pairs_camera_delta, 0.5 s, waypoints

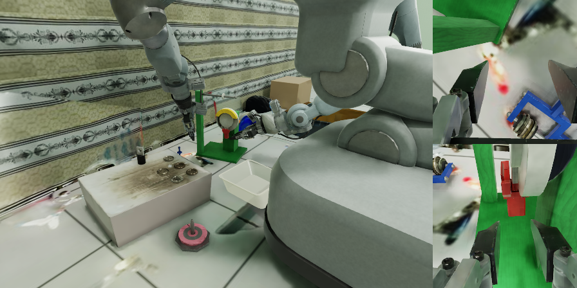R 73 -30 1115, -82 26 51, 40 -38 83, 28. L -95 -38 1053, 16 73 66, 5 67 -74, 50. Camera 518, 0 -92 -40

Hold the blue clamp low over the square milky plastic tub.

R: position x=+0 y=+0 z=+0 rotation rx=+0.0 ry=+0.0 rz=+0.0 grip=+1 | L: position x=-55 y=+33 z=+22 rotation rx=-8.9 ry=+10.0 rz=+32.3 grip=-16
